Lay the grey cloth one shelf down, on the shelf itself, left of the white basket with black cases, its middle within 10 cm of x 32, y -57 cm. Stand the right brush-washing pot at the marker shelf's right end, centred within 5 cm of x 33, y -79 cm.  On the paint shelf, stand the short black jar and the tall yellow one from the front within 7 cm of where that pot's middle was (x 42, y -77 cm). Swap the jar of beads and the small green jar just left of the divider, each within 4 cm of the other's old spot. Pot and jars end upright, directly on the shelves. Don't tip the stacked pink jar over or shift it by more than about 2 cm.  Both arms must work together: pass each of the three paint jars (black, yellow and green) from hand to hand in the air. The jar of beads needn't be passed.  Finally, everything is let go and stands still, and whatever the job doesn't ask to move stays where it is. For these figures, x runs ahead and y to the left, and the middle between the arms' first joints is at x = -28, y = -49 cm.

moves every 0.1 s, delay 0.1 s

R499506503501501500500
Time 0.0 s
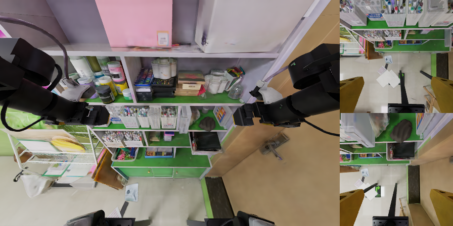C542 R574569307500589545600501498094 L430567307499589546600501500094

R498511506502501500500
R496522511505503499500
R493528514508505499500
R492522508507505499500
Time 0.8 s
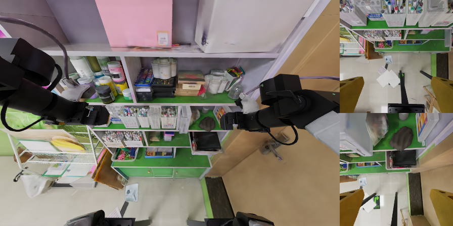C542 R571586318504583556600500494094 L430567307499589546600501500094

R496522506505507499500
R495521513509507499500
R494529515509508499500
R496522507505506499500
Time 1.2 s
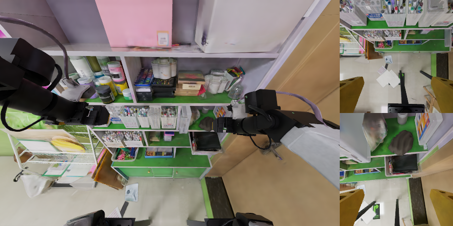C542 R569597323507578562599499489094 L430567307499589546600501500094

R497522508505507499500
R497525514507507499500
R494534516507508499500
R497530509502506499500
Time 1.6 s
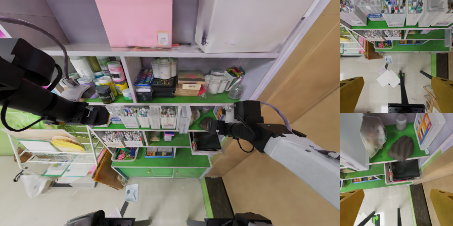C542 R567604328511572569599499485094 L430567307499589546600501500094

R499530510502507499500
R500527518506508499500
R498534522506509499500
R499529511501507499500
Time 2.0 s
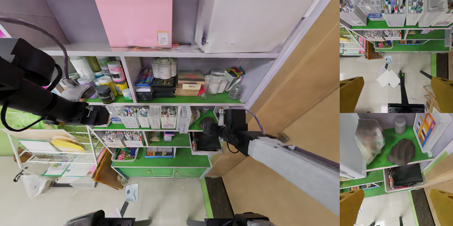C542 R566613335515567573598500480094 L430567307499589546600501500094

R502527513501508498500
R503522522505509498500
R503528528506510498500
R503524516502508499500
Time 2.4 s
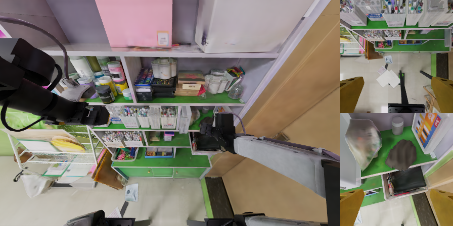C542 R567624343521564574596499473094 L430567307499589546600501500094

R505520518502508499500
R507514528505509499500
R507516535505510498500
R505507529505508499500
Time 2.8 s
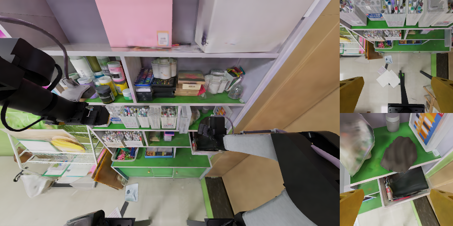C542 R569632348527563573594498467094 L430567307499589546600501500094

R505499529506508499500
R505495529507507499500
R505496529507507499500
R504498524505506499500
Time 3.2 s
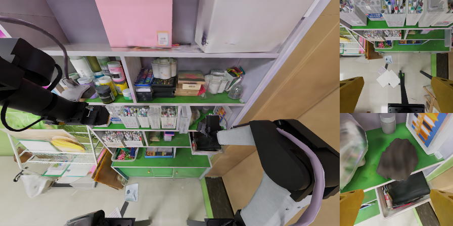C542 R570635355531561573593497462094 L430567307499589546600501500094

R504497521505506500500
R503494518505505500500
R503493517505504500500
R503494517505504500500
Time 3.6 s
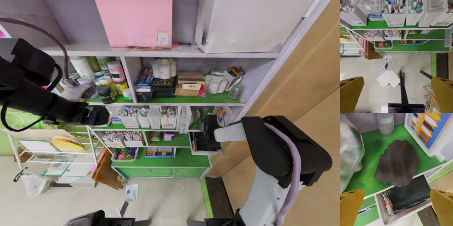C542 R571637359534561572591497460094 L430567307499589546600501500094

R503495517505504499500
R504495516505505499500
R504495515505505500500
R503493513505504500500
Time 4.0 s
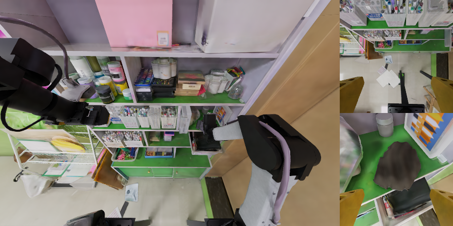C542 R572638361536560572591497458094 L430567307499589546600501500094

R502492511504503500500
R502491510504503500500
R502491510504503500500
R502492509504503500500
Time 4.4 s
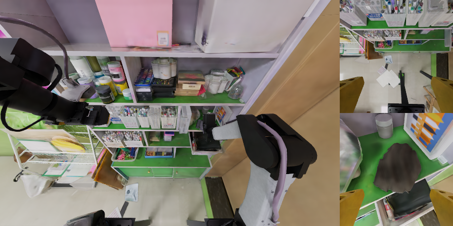C542 R572638362536559572590498457094 L430567307499589546600501500094

R502493508503502500500
R501494506503502500500
R500496504
R500498502
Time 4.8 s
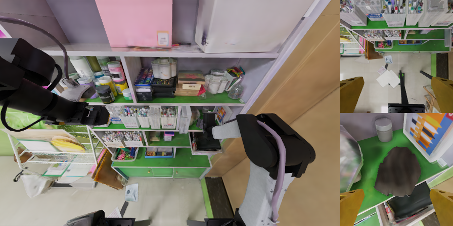C542 R573636364538557573589499455094 L430567307499589546600501500094

hold
hold
hold
R501503505
R503507509499499500500
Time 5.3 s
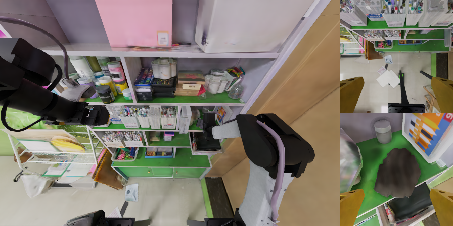C542 R573636364538556573589499455094 L430567307499589546600501500094

R507514516
R511519521497499501500
R514523524497499501500
R517524524496499501500
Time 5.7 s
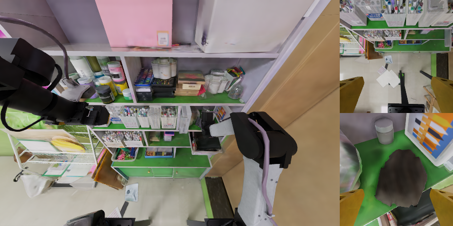C542 R574641372538556573589500454094 L430567307499589546600501500094

R515523518496498501500
R511521513495497501500
R508519508495497501500
R505518507496497501500
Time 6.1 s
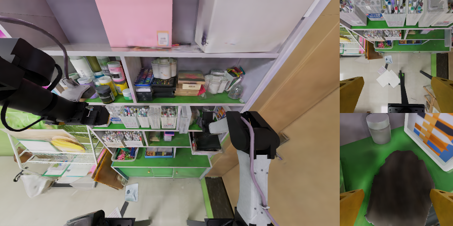C542 R578647377539558571588500453094 L430567307499589546600501500094

R504518505496496501500
R504519504495496501500
R505520503495497502500
R504524501494497502500
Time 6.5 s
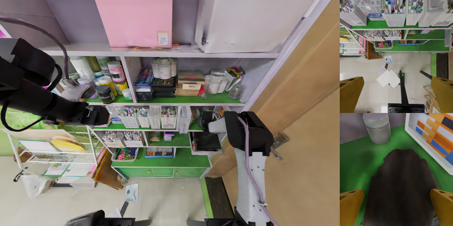C542 R579649381539558572588499452094 L430567307499589546600501500094

R503523497493497502500
R501523494493496502500
R501522491493496503500
R501522491493496503500
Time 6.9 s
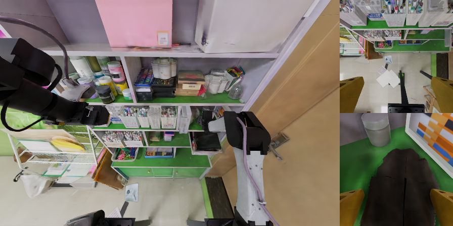C542 R580649382539558571588499452094 L430567307499589546600501500094

R500522491493497503460
R500522491494497503460
R499522491494497502460
R496526488492496502460
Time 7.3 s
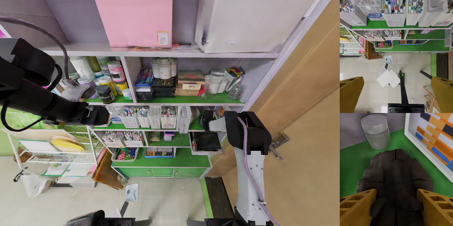C542 R581648384539557573588500452047 L430567307499589546600501500094

R497526487492497502460
R497531483490497502474
R498533481490497501485
R498532481490498501486
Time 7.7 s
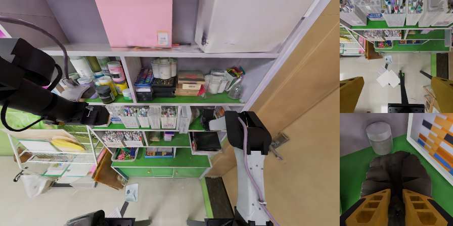C542 R581646385538555574588502453016 L430567307499589546600501500094

R498532481490498501486
R497525480491498501490
R497518479492498500490
R495505475494498499490
R493493472496498498490
R493489472497498497490
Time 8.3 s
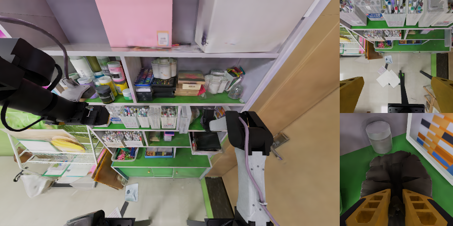C542 R581646382538556574588502453016 L430567307499589546600501500094

R493484475498499497490
R493485483499498497490
R493487489
R494488493
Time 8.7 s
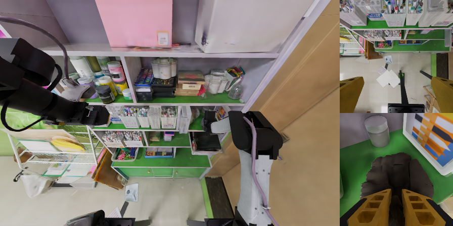C542 R580645377537558573589500454014 L430567307499589546600501500094

R495487494
R495487495
R495487495
R496488497
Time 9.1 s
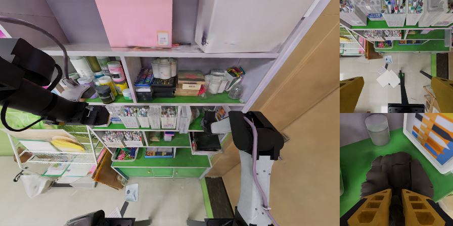C542 R579645376537558572589499455014 L430567307499589546600501500094

R499489500
R501490501
R502490502
R502491502
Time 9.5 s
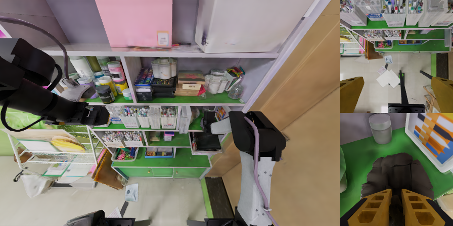C542 R578644375537558573590498456013 L430567307499589546600501500094

R502492502
R502494502
R501496502
R501497502
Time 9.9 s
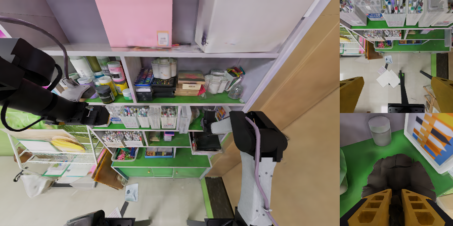C542 R578643375537558573590498455013 L430567307499589546600501500094

R500497502
R500498502
R500498502
R500498502
R500498502
R500498502
R500498502
R500498502
R500498502
R500498502
R500498502
R500498502
R500498501
R500498501
R500498501
R500498501
R500498501
R500498501
hold
R500498501
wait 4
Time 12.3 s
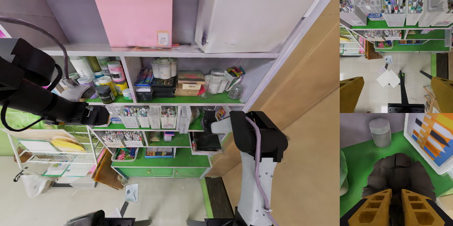C542 R578642375538557573589498455013 L430567307499589546600501500094

hold
hold
hold
hold
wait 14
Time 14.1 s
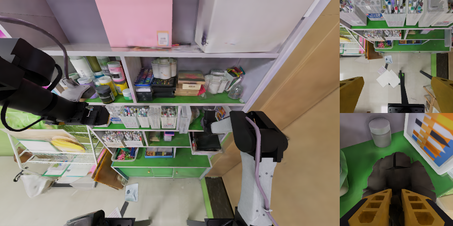C542 R578642375538557573589498455013 L430567307499589546600501500094

hold
hold
hold
hold
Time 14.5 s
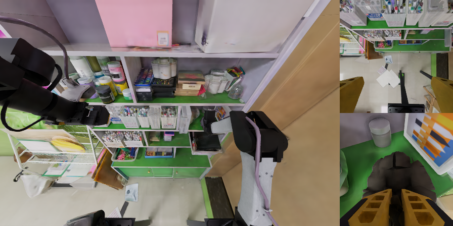C542 R578642375538557573589498455013 L430567307499589546600501500094

hold
hold
hold
hold
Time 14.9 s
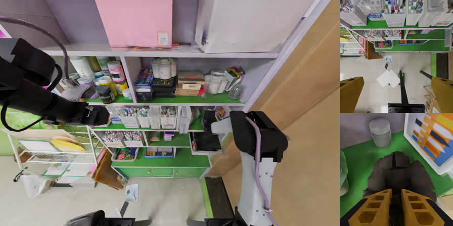C542 R578642375538557573589498455013 L430567307499589546600501500094

hold
hold
hold
hold
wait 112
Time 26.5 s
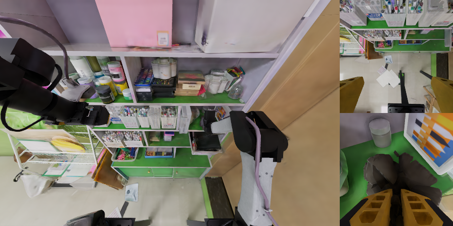C542 R578642375538557573589498455011 L430567307499589546600501500094

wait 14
R501505502
R502510504499500501491
R503514505
R503519505497500501491
R503525503496500501491
R502529501495500501491
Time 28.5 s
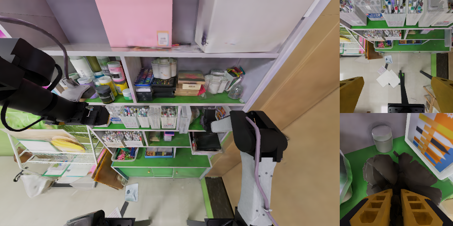C542 R578640378538555575589500455011 L430567307499589546600501500094

R502530499494500502491
R503530500494500502491
R503529500495500502491
R504530499495500502491
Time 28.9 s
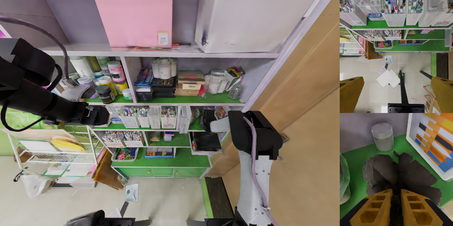C542 R578642380537555574590499456011 L430567307499589546600501500094

R504529497494500502540
R504528495494500502540
R504528494494500502540
R504528494494500501540
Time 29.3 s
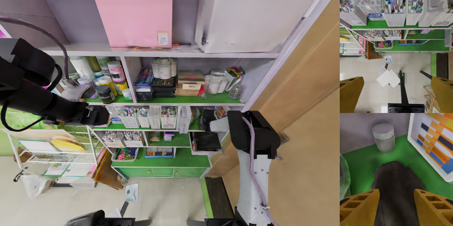C542 R578643380537555575590500456057 L430567307499589546600501500094

R505528494494501501538
R504524494495501501518
R503513496497500501500
R501503499
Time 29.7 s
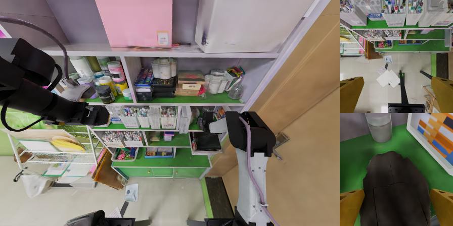C542 R579649379536559572590498456094 L430567307499589546600501500094

hold
hold
hold
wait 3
R501504502499494500500
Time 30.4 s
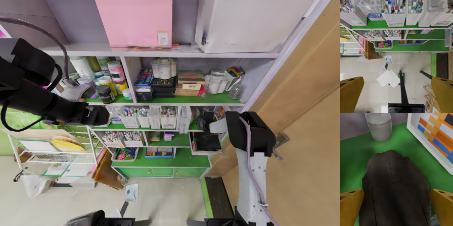C542 R579650379536560572590499456094 L430567307499589546600501500094

R501508504498487501500
R501512504498485500500
R499514504497485499500
R495515502497486499500
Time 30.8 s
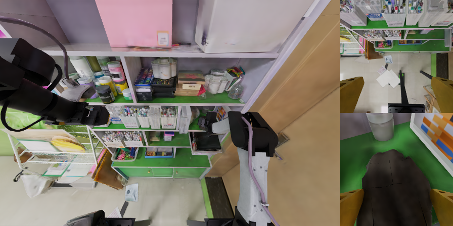C542 R581651380528560575593501464094 L430567307499589546600501500094

R494513502497489498500
R495515500497492498500
R495517499496494498500
R496519498496495498500
